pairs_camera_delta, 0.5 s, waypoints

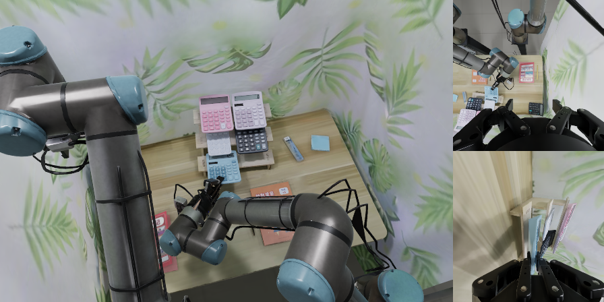R -22 109 1217, 48 -56 68, -5 -79 -62, 12. L -318 -1 776, 1 51 86, -97 21 -12, 87. Camera 1201, 0 -51 -86

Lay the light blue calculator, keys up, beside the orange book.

R: position x=+27 y=+39 z=-117 rotation rx=-3.0 ry=-0.2 rz=-0.6 grip=-12 | L: position x=+0 y=+0 z=+0 grip=+1
